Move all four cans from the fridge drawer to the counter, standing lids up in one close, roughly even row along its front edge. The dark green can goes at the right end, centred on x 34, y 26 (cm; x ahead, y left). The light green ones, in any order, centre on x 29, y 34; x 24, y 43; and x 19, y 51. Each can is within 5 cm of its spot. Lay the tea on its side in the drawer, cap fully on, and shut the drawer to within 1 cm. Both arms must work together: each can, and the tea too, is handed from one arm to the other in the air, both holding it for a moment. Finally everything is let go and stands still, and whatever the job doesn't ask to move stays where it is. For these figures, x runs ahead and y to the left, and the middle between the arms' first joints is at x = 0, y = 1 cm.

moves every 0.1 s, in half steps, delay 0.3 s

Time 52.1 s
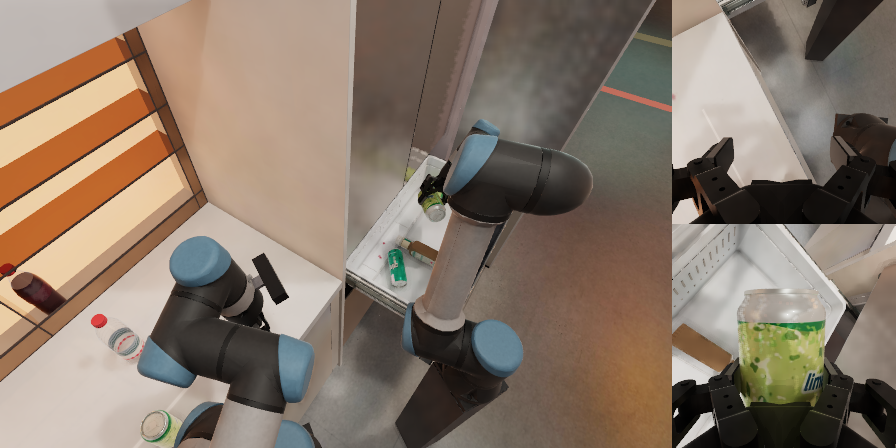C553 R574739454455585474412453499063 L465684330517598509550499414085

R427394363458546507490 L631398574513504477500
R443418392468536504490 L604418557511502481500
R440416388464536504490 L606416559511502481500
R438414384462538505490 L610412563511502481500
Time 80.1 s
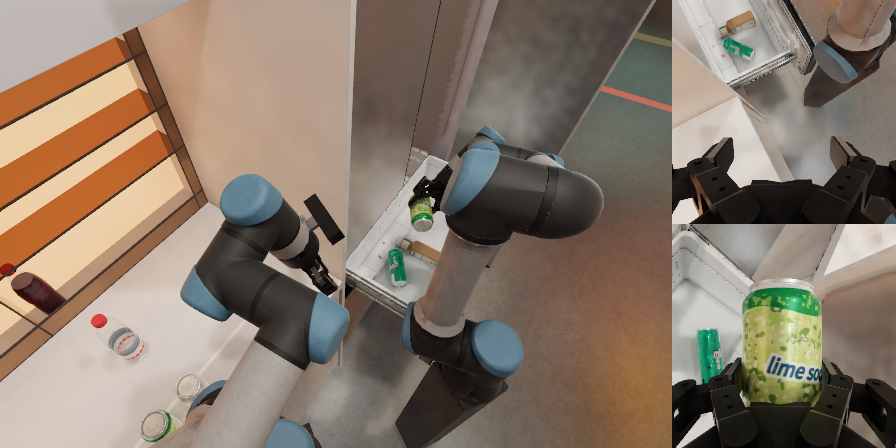C553 R562727438440575473421440509063 L495664350532593517549499413085

R449424397450532507490 L587420540509502485500
R456436413458528505490 L572432533507502487500
R463446426464522504490 L562442528505502490500
R470458444472518504490 L545454521504500494500
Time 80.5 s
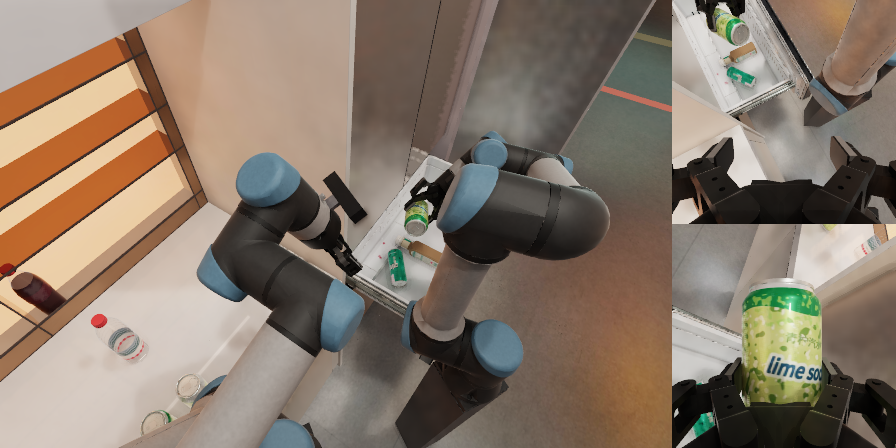C553 R556717424432566468427441534063 L506654355539590521548500412085

R477468457480514501490 L535464516
R484480473486510501490 L523474511
R491488483492506501490 L514482507
R493494490 L508488503
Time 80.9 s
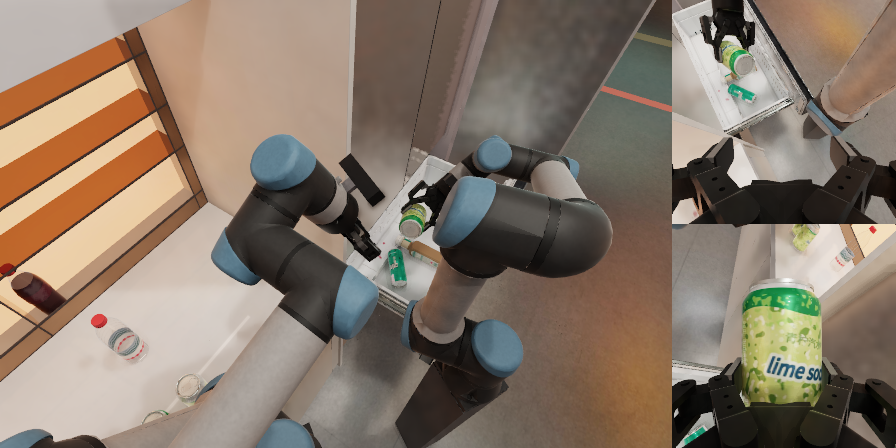C553 R551710415428559465432447550063 L514647359543587523547500412085

R496496494 L504490502
R498498496 L502492502
R498498496 L500496500
hold
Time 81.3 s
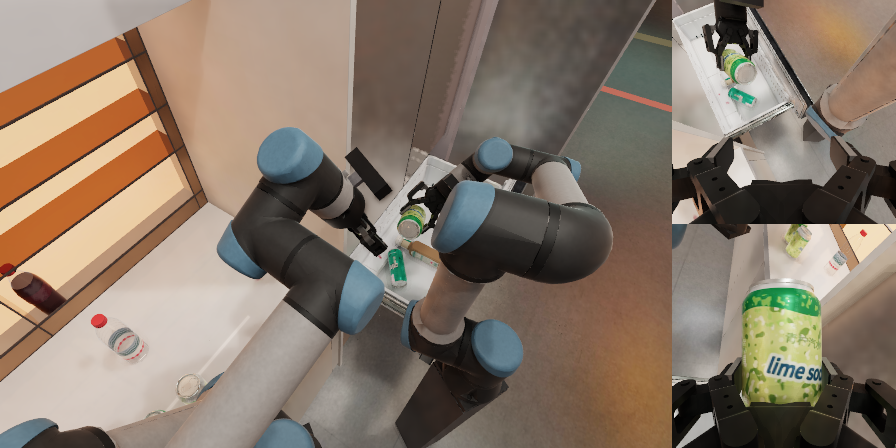C553 R550708413426557464433449554063 L516645360543587523548500412085

hold
hold
hold
hold
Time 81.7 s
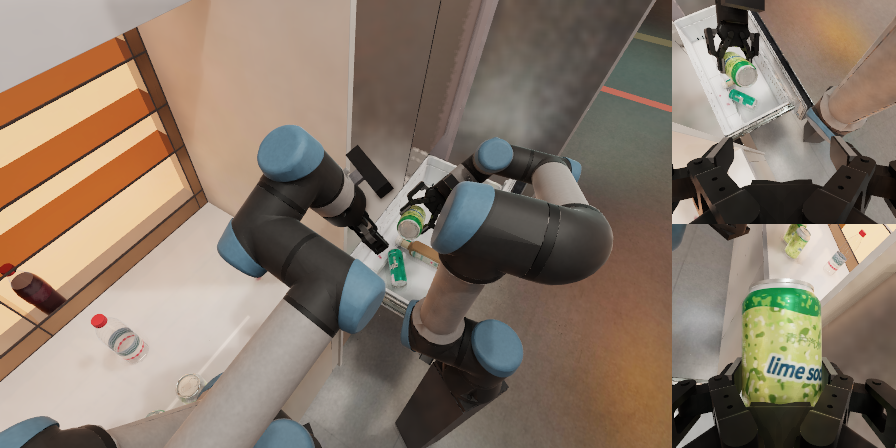C553 R550708412426557464434449554063 L517644360544587524548500412085

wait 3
R493488484492504501490
R484476469484508501490
R472456442468514502490
R461440418456520505490
R453428403448522505490
R449420393442524504490
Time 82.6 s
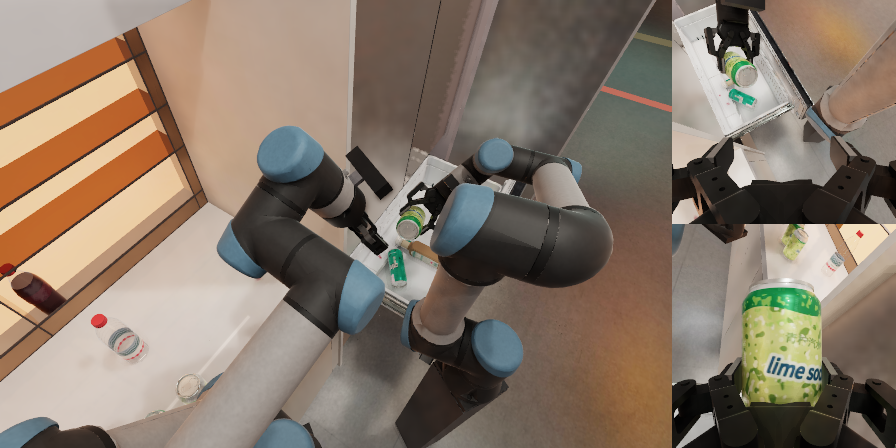C553 R549707411426556464435450557063 L516645360544587523548500412085

R444416387440524504490
R444414383438522502490
R440408376438520502490
R437402368438518502490
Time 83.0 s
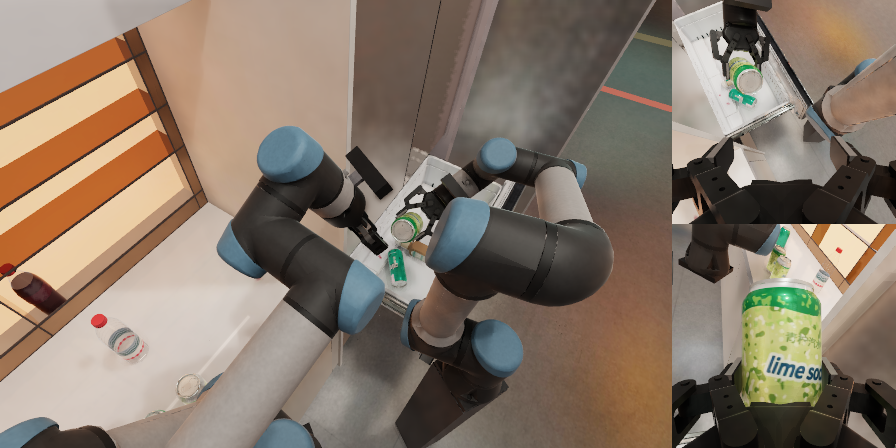C553 R544699400421547460441462571063 L516645360543587523548500412085

R433396362444516502490
R449420393458510501490
R447418391464508500490
R448416403472506502490
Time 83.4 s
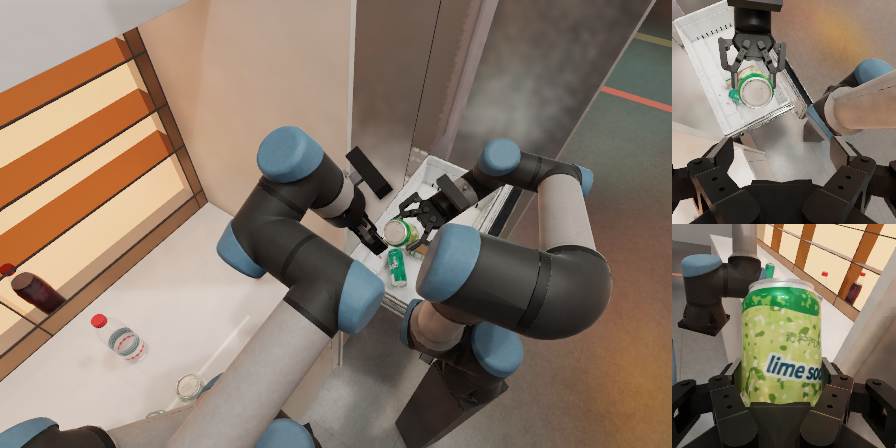C553 R537688386417536457448481583063 L516645360544587523548500412085

R444406408476506502490
R443402422484504501490
R444400436488502501490
R449406451494500500490
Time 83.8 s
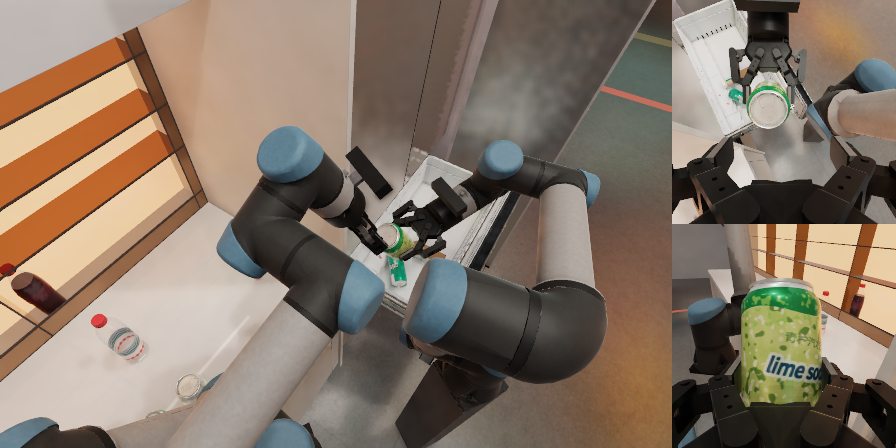C553 R530677372415528455452495587063 L516645360544587523548500412085

R453412463
R460422473
R464430478
R469438482
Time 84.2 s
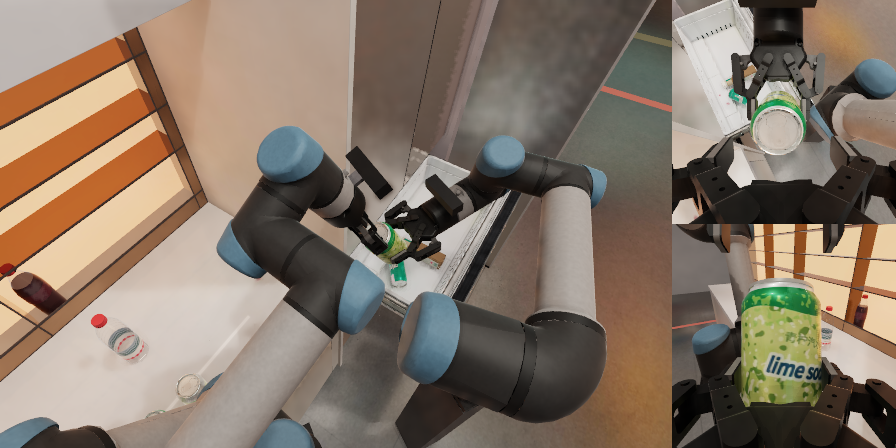C553 R524666364415525455453500588063 L516645360544587523548500412085

R473446484
R477452485
R479458487
R485470491
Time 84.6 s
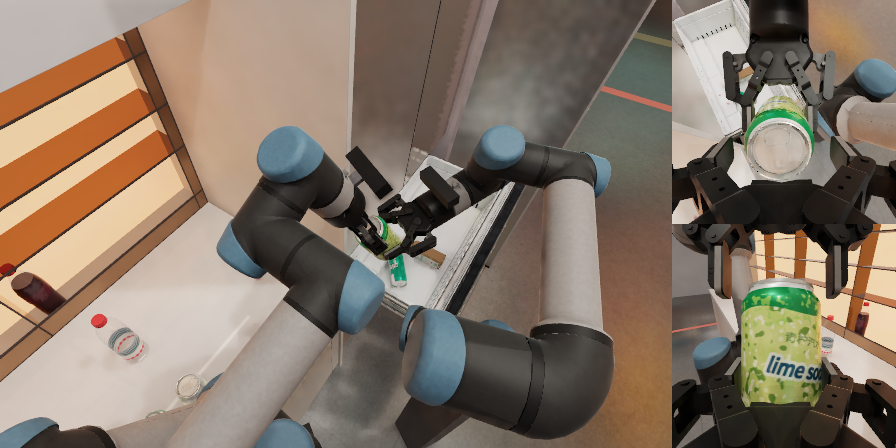C553 R519658362415525454453500588063 L516645360544587523548500412085

R490480495
R494488496
R498492498
R498494498
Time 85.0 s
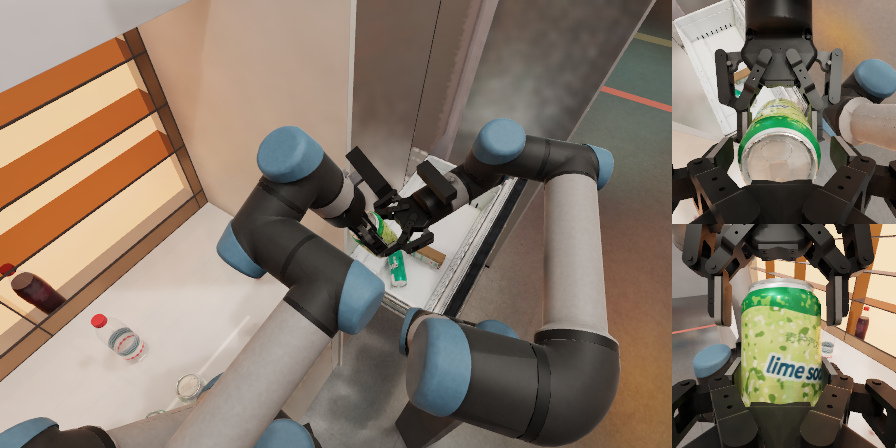C553 R517653360415525454453500588063 L516645360544587523548500412085

R500496498
hold
L500498500500500500460
L498498500500500500460
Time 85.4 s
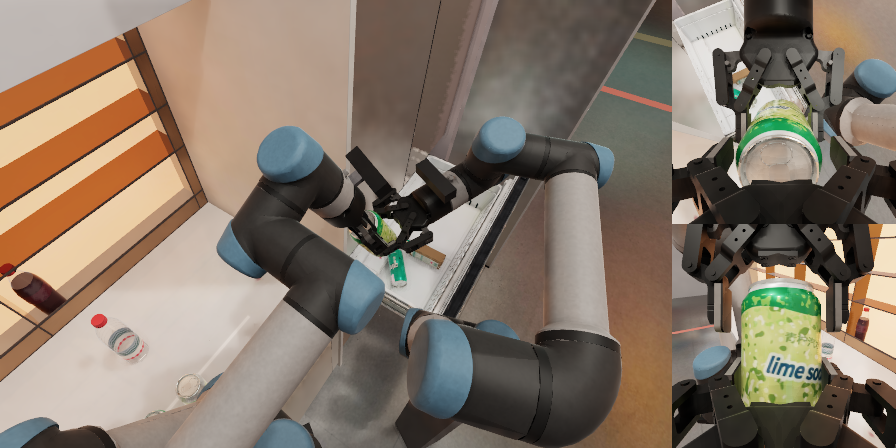C553 R516652360415525454453500588063 L516645360544587523548500412085

L498498500500500500460
hold
L500500500500500500460
L498500502500502498460
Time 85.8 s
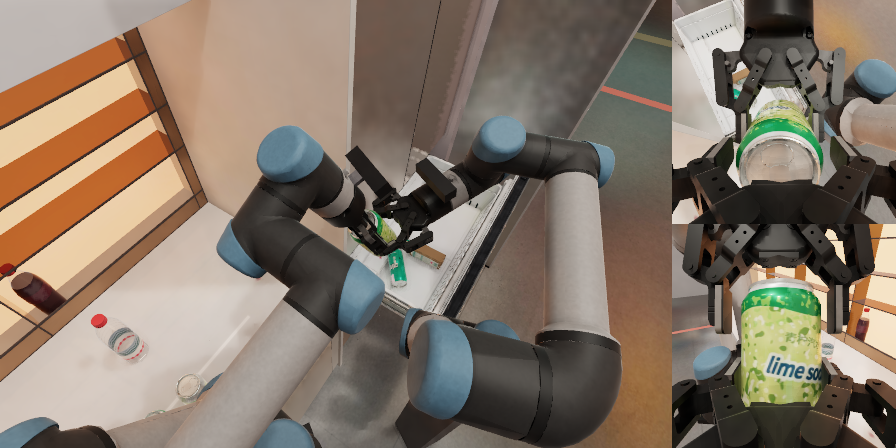C553 R516652360415525454453500588063 L516644360544587524548500412079

L498500502500502500460
L498500502500502500460
hold
hold
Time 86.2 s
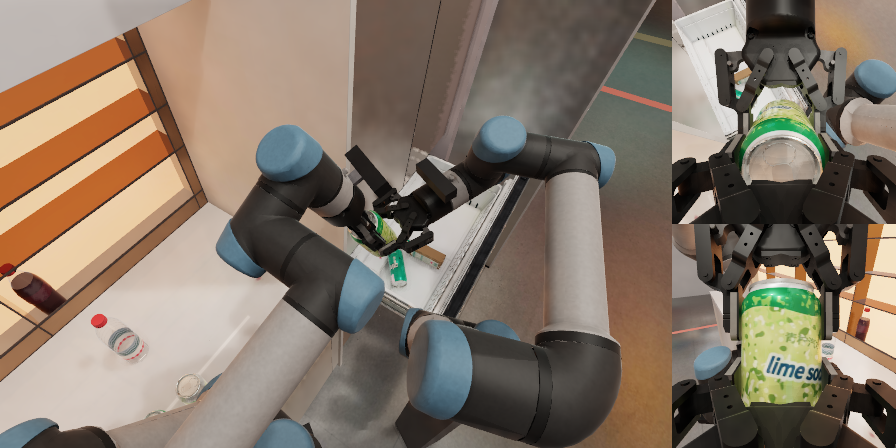C553 R516651360415525454453500588063 L516644360544587524547500412062

R498502500500500500523
R500500502500500500523
R500500500500500500523
R500502500500500500523
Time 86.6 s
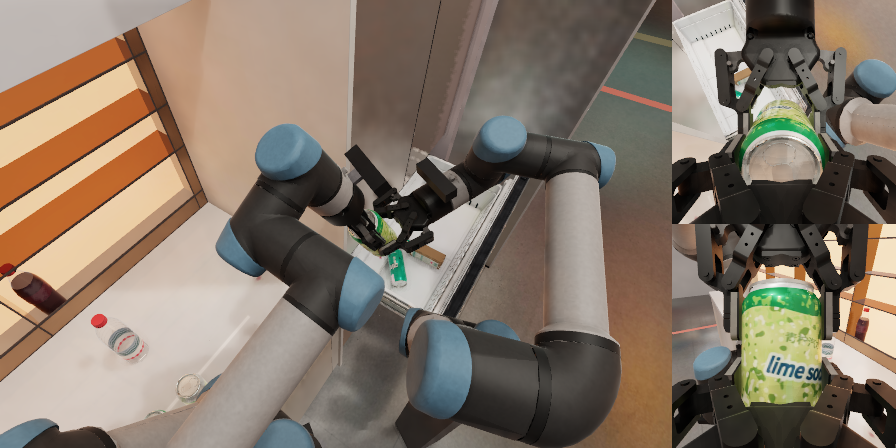C553 R516651360415525454453500588063 L516644360544587523547500412062

R515490509500500500520
R531478518500500500505
R550464527
R565454536
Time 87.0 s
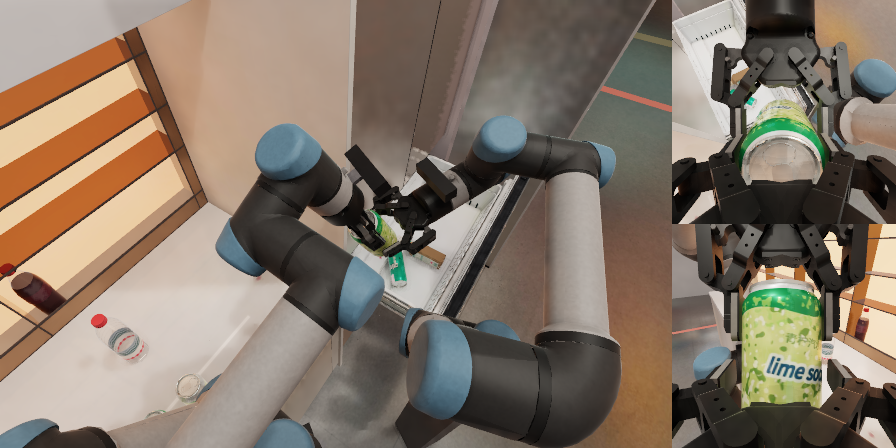C553 R516651360415525454453500588083 L516644360544587523547500412062

R554462530
R540472523
R525484514
R513492509
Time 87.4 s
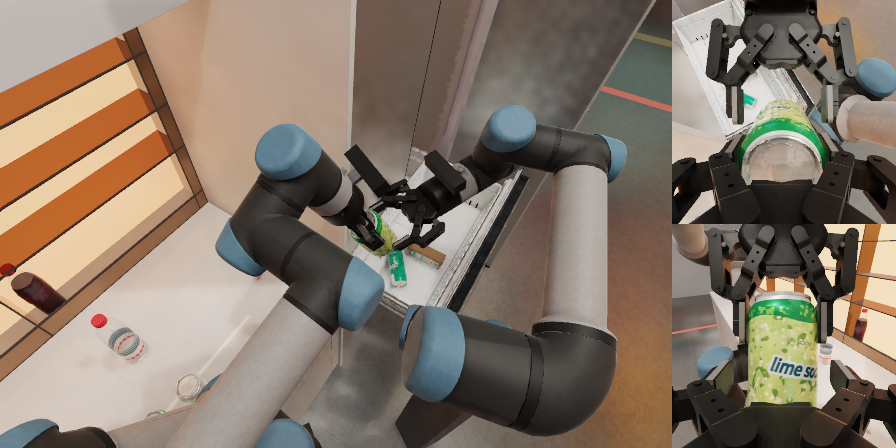C553 R521648362415525454453500588085 L516644360544587523547500412062

R508498505
R504500504
R502502504
hold
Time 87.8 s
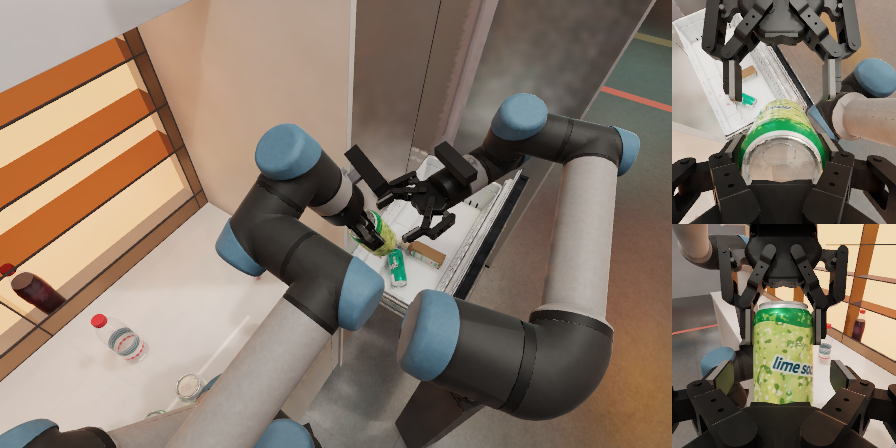C553 R525645364415525454453500588085 L516644360544587523547500412062

hold
L488512507500498502490
L457548523503496508490
L407604542503494520490
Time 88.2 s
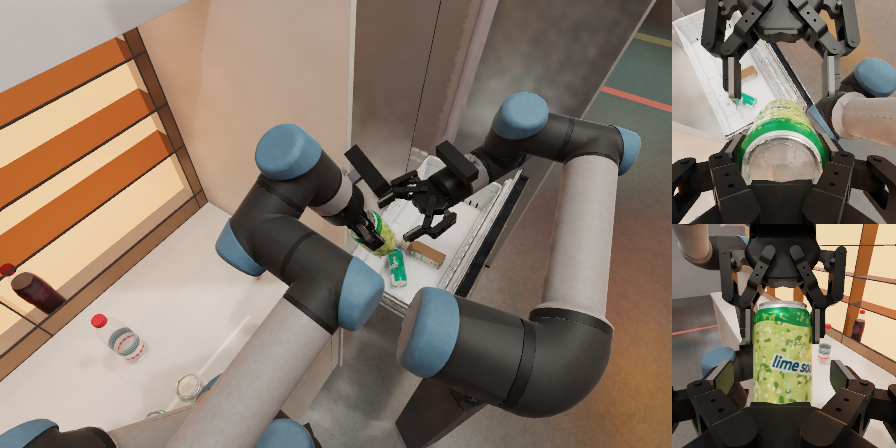C553 R525645365415525454453500588085 L516644360544587523547500412062

L343668556502490532490
L359650549500492528490
L306694541496492536490
L349650524496494526490
L296696503490494535490
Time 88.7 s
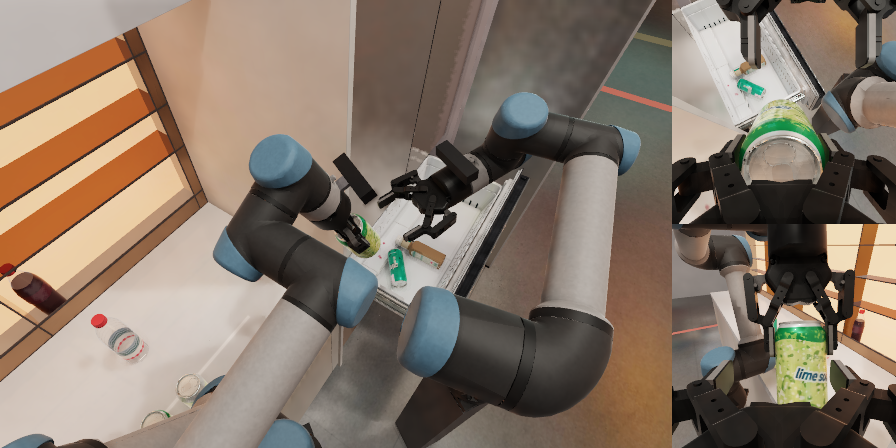C553 R525645365415525454453500588085 L507654364537589525549504413062

L339652495492494527490
L287700464484494531490
L335654463488496525490
L293696424480496527490
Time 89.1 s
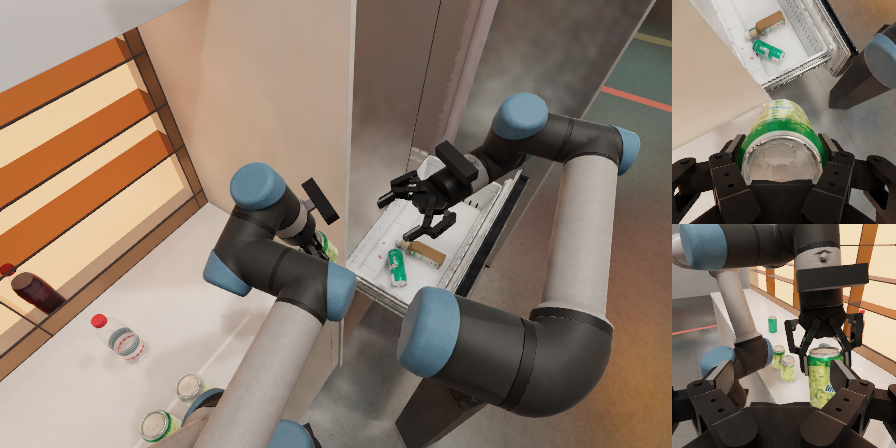C553 R525645365415525454453500588085 L486675368525594525551509414062

L341650432483498521490
L312682388478498524490
L360640407481498517490
L345662368475498518490
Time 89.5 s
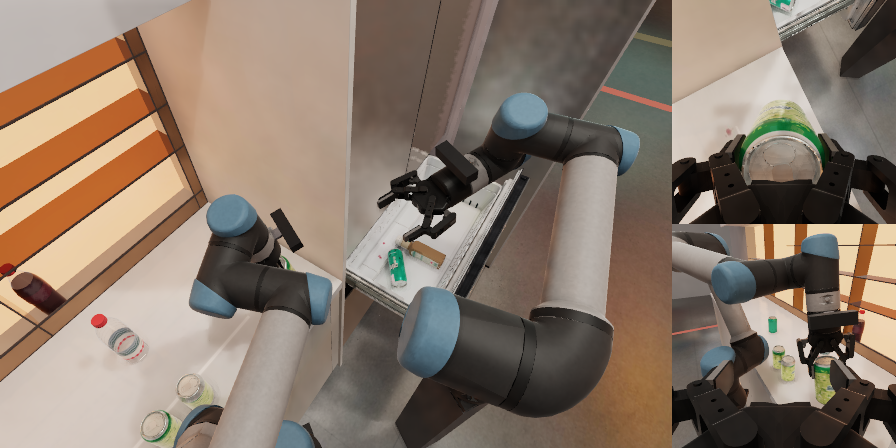C553 R525645365415525454453500588085 L463696364513597520552511415062

L349666342473498514490
L383634365477500512490
L399624360478500507490
L428594386482500505490
